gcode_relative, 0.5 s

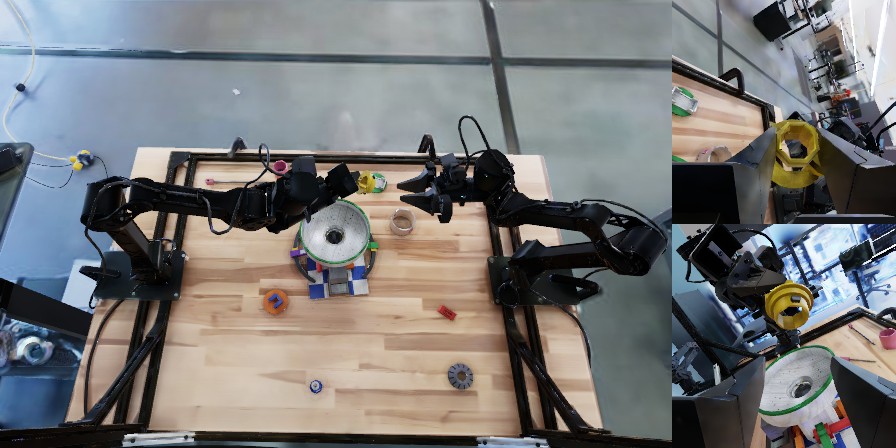R 131 -145 241, -4 100 -1, 88 3 -48, 45. L 140 -27 283, 63 -73 -27, -18 -47 87, 28. Camera -314 6 1024, 42 0 -91, 1 -100 1

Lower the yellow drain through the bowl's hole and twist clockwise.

T1 G91 G1 X-7.5 Y17.7 Z-16.0 A-9.8 B-9.7 C4.7 S79.6
T2 G91 G1 X-9.7 Y16.9 Z-1.2 A13.0 B-4.3 C-4.3 S0.4
